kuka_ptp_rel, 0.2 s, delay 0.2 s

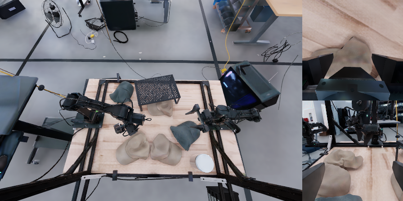R joints 4 -1 0 -1 -7 3, -40 -222 191, -20 98 0, 98 20 -5, 80. L joints -10 97 75 -66 8 52, -74 157 124, -12 -4 -99, 47 -88 -2, 80. Camera -256 19 927, 43 1 -90, 1 -100 0

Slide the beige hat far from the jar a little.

L: PTP_REL {A1 -0.10, A2 1.72, A3 -4.27, A4 5.99, A5 0.00, A6 -0.08}
